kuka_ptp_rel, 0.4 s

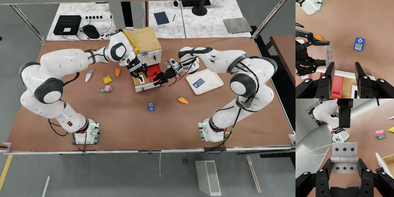R joints 28 1 7 -139 88 111 -109, 283 -47 260, -38 88 -30, 86 21 -47, 54. L joints -45 -1 -2 -120 -39 118 134, 292 33 313, -35 -44 -83, -37 88 -31, 40. Camera -274 -8 1192, 41 1 -91, -1 -100 -2

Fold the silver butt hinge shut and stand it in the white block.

R: PTP_REL {A1 -0.11, A2 -0.11, A3 0.08, A4 -0.06, A5 -0.06, A6 -0.01, A7 0.03}
R: GRIP(14.0)
